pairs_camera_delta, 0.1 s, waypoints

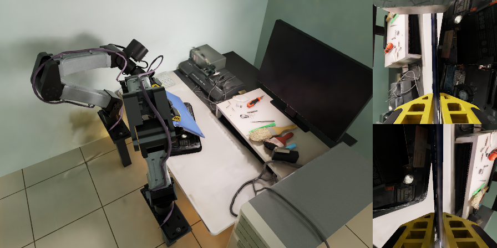R -36 -15 905, 67 32 67, 65 -69 -32, 6. L -105 -127 1004, 76 60 25, -65 69 32, 6. Camera 787, -1 -68 -73

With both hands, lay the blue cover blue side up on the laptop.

R: position x=+4 y=+8 z=-4 rotation rx=-1.7 ry=-0.1 rz=-1.8 grip=-6 | L: position x=+3 y=+6 z=+0 rotation rx=-1.4 ry=+1.2 rz=-0.7 grip=-6
